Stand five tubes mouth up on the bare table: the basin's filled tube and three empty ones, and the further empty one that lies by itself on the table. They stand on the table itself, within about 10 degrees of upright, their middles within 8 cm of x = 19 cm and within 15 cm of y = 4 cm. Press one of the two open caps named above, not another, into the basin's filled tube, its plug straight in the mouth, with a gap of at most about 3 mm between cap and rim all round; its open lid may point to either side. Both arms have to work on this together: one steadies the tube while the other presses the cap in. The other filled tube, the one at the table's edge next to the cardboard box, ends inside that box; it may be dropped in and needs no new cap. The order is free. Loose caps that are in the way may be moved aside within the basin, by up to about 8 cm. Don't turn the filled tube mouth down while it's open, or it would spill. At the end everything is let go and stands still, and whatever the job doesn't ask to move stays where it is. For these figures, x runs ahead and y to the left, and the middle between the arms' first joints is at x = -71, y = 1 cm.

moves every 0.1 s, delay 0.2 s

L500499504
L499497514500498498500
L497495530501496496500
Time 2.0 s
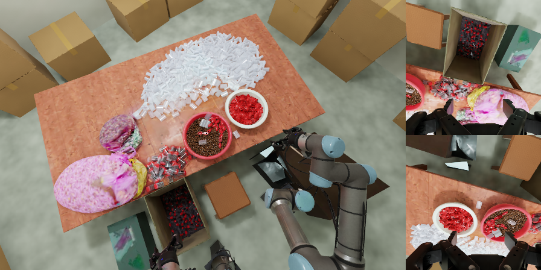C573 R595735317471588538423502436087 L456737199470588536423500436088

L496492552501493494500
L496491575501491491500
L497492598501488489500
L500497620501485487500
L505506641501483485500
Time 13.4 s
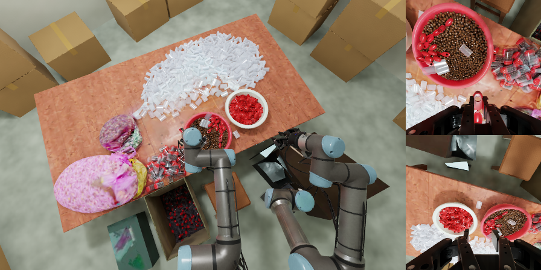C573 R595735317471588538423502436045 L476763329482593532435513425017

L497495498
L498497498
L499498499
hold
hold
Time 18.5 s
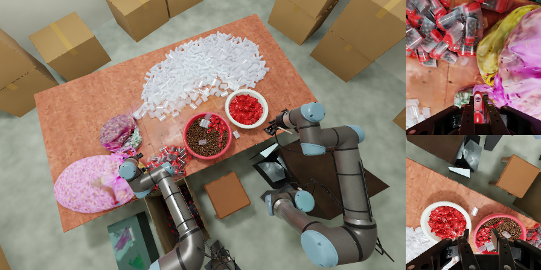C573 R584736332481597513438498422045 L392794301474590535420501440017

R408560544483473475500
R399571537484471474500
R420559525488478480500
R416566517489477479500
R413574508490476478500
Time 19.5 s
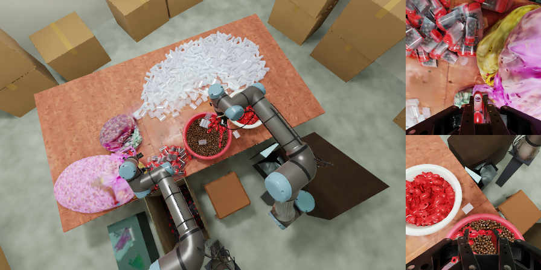C573 R532774350530594487483491402045 L392794301474590535420501440017

R421593469495475479500
R426592464496476480500
R436585463496478482500
R447575465497481484500
R459561469498485487500
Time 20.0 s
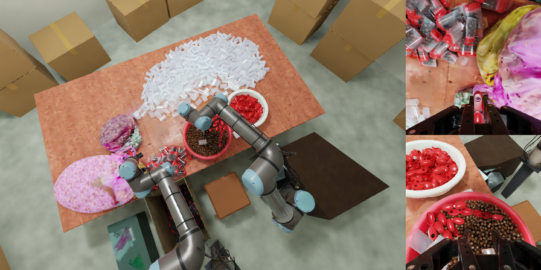C573 R511798344550586491503487401045 L392794301474590535420501440017

R471545477499489491500
R482529484499493494500
R490517491500496497500
R495509495
R498505498
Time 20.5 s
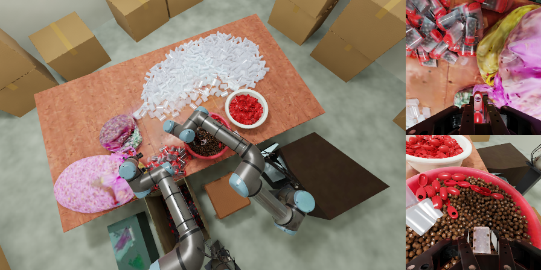C573 R499814335561579497516484403045 L392794301474590535420501440017

R499503499
R499502499
R500502499
hold
hold
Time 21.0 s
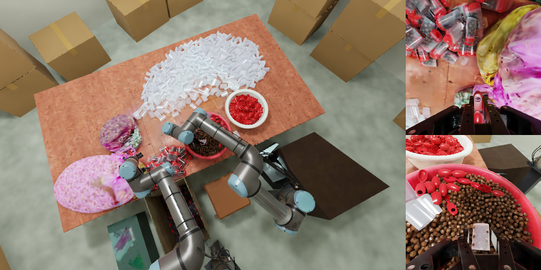C573 R498816335561579498517484403045 L392794301474590535420501440017

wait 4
R500501500499500500500
R500503499
R500505498
R500506498498500500500
R500507498
R501507498
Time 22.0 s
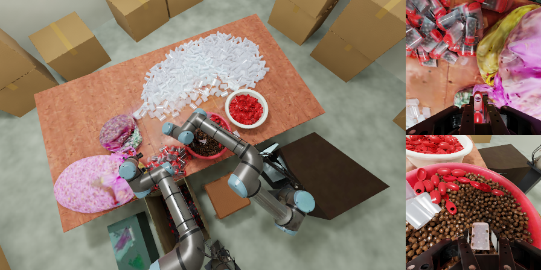C573 R498817334562579498517483403045 L392794301474590535420501440017

R501507499
R501506499
R501505500
R501504500
R501504500
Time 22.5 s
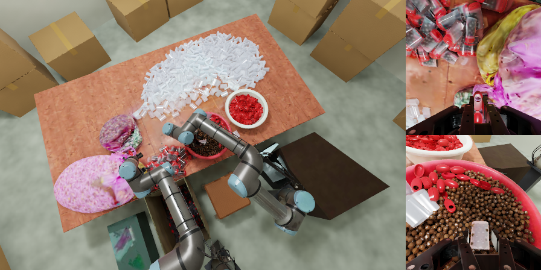C573 R498819334562579497517482403045 L392794301474590535420501440017

R501503500
R501503500
R501502500
R501502500
R501501500
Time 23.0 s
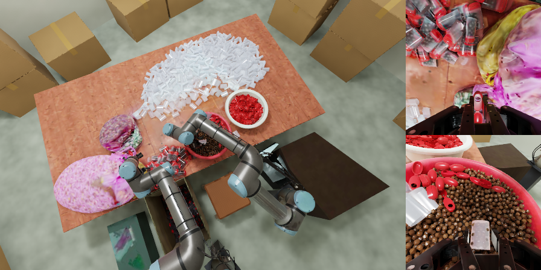C573 R499821333562578496517482403045 L392794301474590535420501440017

R501501500
R501502500
hold
hold
hold
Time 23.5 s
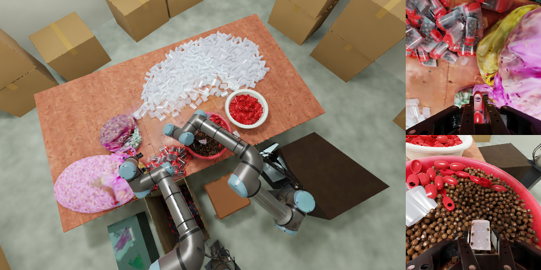C573 R499822333562578496517482403045 L392794301474590535420501440017

hold
hold
R500499500500500500466
R500499500500500500466
R500500500500500500466
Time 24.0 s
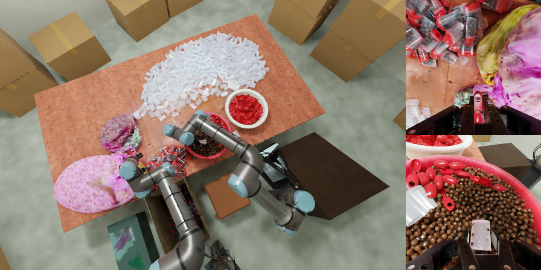C573 R499822333562579496517482403045 L392794301474590535420501440017

hold
R500500500500500500475
R500500500500500500475
R500500500500500500475
hold
R499487501
R497474503499500501490
R491458500496500508490
R485448498492500514490
